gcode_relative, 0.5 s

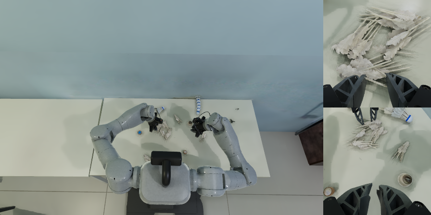R 363 -184 137, 18 45 -88, 93 -37 0, 14. L 412 64 14, -6 -28 -96, -98 20 0, 25. Camera -116 15 1334, 47 1 -88, 4 -100 1

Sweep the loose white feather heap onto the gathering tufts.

T1 G91 G1 X0.0 Y0.0 Z0.0 A0.0 B0.0 C0.0 S14.1
T2 G91 G1 X-2.0 Y-9.5 Z8.6 A0.0 B0.0 C0.0 S25.4
